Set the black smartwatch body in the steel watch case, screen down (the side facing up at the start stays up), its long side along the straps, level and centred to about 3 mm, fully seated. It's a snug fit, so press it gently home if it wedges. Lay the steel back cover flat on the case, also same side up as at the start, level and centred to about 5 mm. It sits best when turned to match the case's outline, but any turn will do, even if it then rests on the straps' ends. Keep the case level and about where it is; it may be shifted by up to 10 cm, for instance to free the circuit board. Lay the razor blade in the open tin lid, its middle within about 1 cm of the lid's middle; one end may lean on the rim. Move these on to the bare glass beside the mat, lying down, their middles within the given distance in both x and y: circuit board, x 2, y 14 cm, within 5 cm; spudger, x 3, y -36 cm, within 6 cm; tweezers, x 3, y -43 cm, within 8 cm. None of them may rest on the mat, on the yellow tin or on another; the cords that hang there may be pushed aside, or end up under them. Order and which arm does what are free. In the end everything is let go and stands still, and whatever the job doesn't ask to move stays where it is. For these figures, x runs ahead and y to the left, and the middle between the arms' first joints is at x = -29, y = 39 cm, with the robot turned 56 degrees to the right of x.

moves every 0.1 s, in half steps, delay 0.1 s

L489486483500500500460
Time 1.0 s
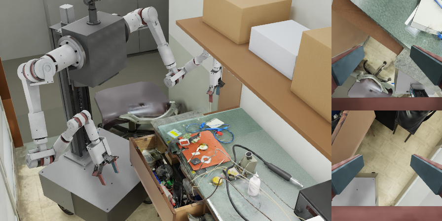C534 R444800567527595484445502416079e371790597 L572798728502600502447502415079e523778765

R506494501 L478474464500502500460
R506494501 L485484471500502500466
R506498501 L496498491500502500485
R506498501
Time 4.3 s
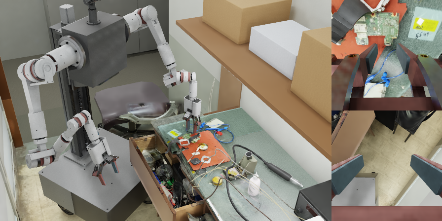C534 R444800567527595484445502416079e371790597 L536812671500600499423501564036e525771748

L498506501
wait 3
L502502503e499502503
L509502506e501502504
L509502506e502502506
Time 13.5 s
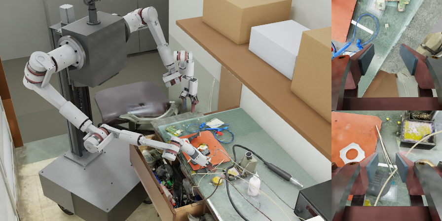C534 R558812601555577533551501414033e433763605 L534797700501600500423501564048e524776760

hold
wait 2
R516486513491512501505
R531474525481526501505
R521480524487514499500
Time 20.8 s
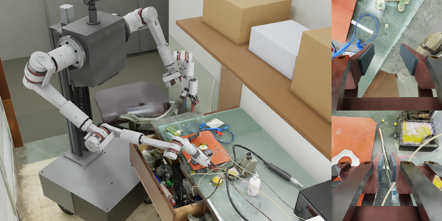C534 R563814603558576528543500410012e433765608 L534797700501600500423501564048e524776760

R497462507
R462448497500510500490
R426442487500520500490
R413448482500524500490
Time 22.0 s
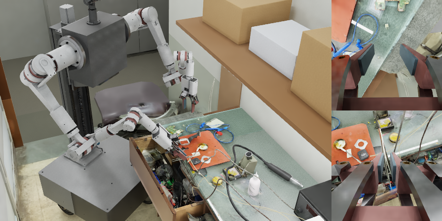C534 R522783587564577502503500400012e413781609 L534797700501600500423501564048e524776760

R457442418500524500490
R478464450499514498490
R495488486
hold
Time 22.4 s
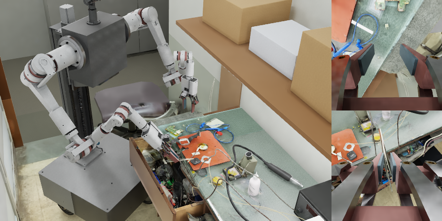C534 R515775574563577493490500401012e413779603 L534797700501600500423501564048e524776760

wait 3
R511508488e501498497
R538530455e504494488
R562560420500504500490e506488477
R571582397502506499490e505486472
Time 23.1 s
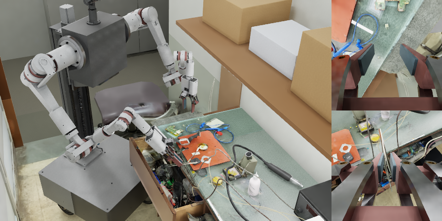C534 R521780569564577494490501401012e413778602 L534797700501600500423501564048e524776760

R563594397501506502490e507484471
R545588412501506502490e507486474
R525558444e503492483
R507524478e500496493
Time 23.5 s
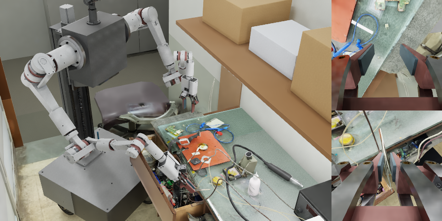C534 R532798550563577491485501401012e415776597 L534797700501600500423501564048e524776760

R502504496
hold
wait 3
R509504499e506498501
R533514495e519488499
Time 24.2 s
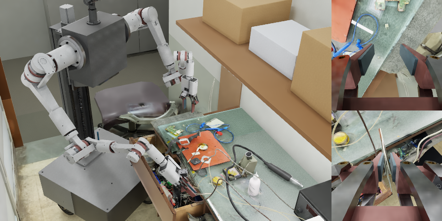C534 R533800548563577491485501401012e415775596 L534797700501600500423501564048e524776760

R560528493502502499490e532476498
R579540495e544466497
R586546502e548458496
R583546509e551456497
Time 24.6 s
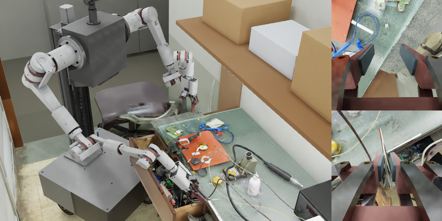C534 R546807546564577491483502401012e422770596 L534797700501600500423501564048e524776760

R571544512e545458499
R553536515498498501490e536464500
R531520510e522478500
R512508507e509490499
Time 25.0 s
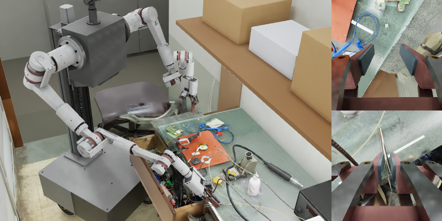C534 R559814547564576490484501401012e430762595 L534797700501600500423501564048e524776760

hold
hold
hold
hold
R500500500500500500526
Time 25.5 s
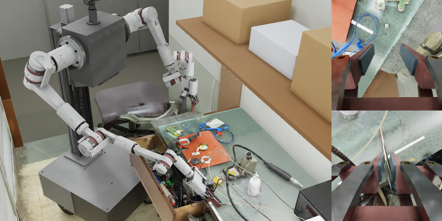C534 R560814547564576490484501401012e431761595 L534797700501600500423501564048e524776760

R500500500500500500526
R499500498500500500522
R500500500500500500505
hold
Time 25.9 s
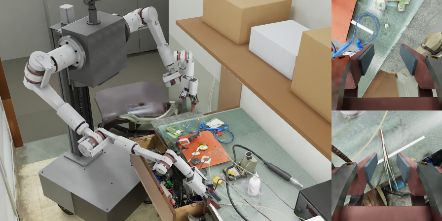C534 R560814547564576490484501401036e431761595 L534797700501600500423501564048e524776760

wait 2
R486480500
R469462504
R453450534497484502478
R441446564495468503478
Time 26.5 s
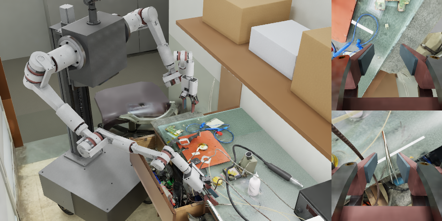C534 R556809550563577492487500401033e428764596 L534797700501600500423501564048e524776760

R437444571494466502486
R436442570494466502500
R437442571495464503500
R437442571495464503500
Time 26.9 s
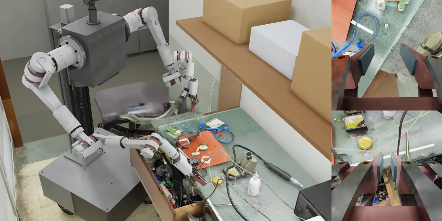C534 R543797566562578506514497401014e422770597 L534797700501600500423501564048e524776760

R436442570494464502500
R437440571494464502500
R465466538496482501500
R493490507
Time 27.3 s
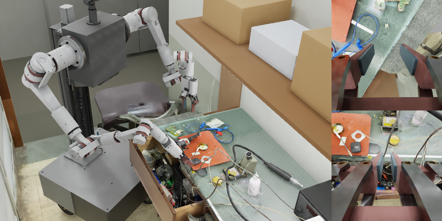C534 R530785580557580518538494408014e420771596 L534797700501600500423501564048e524776760

hold
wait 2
R506512520500492500500e503500505
R520540573498472504500e513500520
R529574630493452507500e523500538
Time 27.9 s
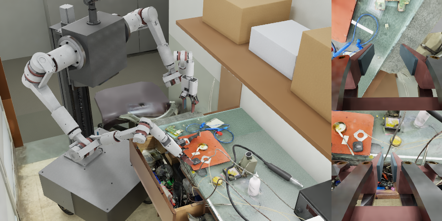C534 R530787584556580520543493410014e420772597 L534797700501600500423501564048e524776760

R529590671492438506500e527500551
R519590678493438504500e527500554
R508578651493448504500e522498548
R501550598497466502500e516496530
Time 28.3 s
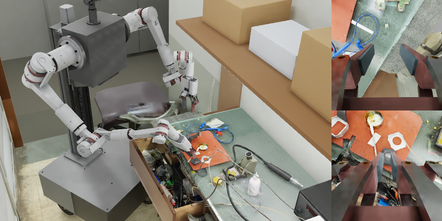C534 R535805617540584536577490437014e425772606 L534797700501600500423501564048e524776760

R501518540498486501500e506498513
R501502509
hold
hold
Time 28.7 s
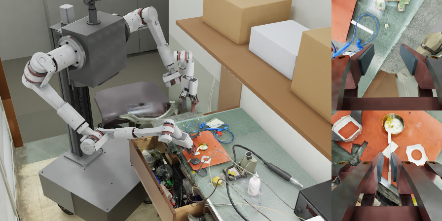C534 R535809626536584540583491446014e426772609 L534797700501600500423501564048e524776760

hold
R504506499e502498499
R513516498e506494498
R513518498e507494500
R504510499e506496501
hold
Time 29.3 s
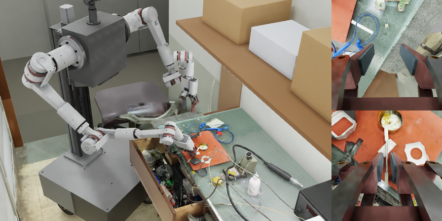C534 R537812625536585540583491445014e427771609 L534797700501600500423501564048e524776760

hold
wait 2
R500504500e501498502
R498510501e499502506
R498512501e500502507
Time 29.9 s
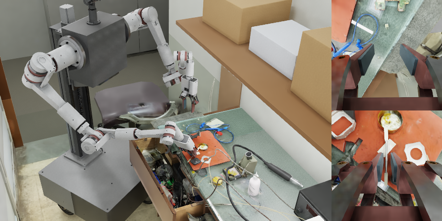C534 R537812625536585539583490446014e427771609 L534797700501600500423501564048e524776760

R497506499e499500503
hold
hold
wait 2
R500502500500498500486
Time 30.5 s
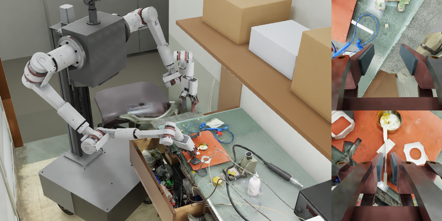C534 R537813625536584540583490445014e427771610 L534797700501600500423501564048e524776760

R500502500500498500486
R500502500500500500494
hold
hold
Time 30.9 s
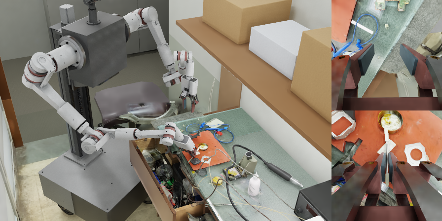C534 R537813626536584540584490446005e427771610 L534797700501600500423501564048e524776760

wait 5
R499482496
R497462492
R465448470500516500496
R438442450500532500496
R425446442500536500496
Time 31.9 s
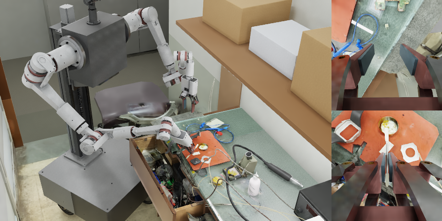C534 R533804622539584537579490440005e425773609 L534797700501600500423501564048e524776760

R425444442500536500496
R424446440500538500496
R424446440499538498496
R425444442499536498496
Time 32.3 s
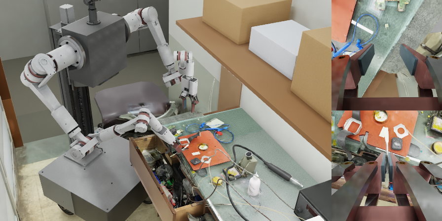C534 R516792610547585525560491420005e415779608 L534797700501600500423501564048e524776760

R425444442500536500496
R458466466500520500496
R491490490
hold
